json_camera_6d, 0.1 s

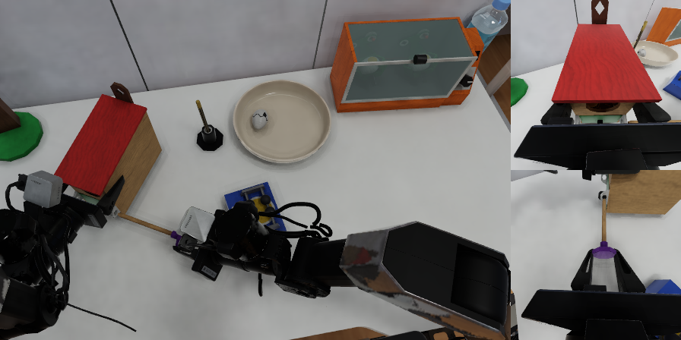R -125 120 638, -83 -4 56, 33 -84 43, 36. L -278 9 641, 33 -74 58, 94 29 -16, 84. Camera 673, 0 -45 -89
{"right": {"position": [-0.125, 0.120, 0.638], "rotation": [-0.455, -0.537, -0.711, 0.328, -0.843, 0.427], "gripper": 0.036}, "left": {"position": [-0.278, 0.009, 0.641], "rotation": [0.053, -0.602, -0.797, 0.942, 0.295, -0.160], "gripper": 0.084}}

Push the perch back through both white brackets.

{"right": {"position": [-0.130, 0.118, 0.638], "rotation": [-0.456, -0.537, -0.710, 0.328, -0.843, 0.427], "gripper": 0.030}, "left": {"position": [-0.278, 0.009, 0.641], "rotation": [0.053, -0.602, -0.796, 0.942, 0.295, -0.161], "gripper": 0.050}}
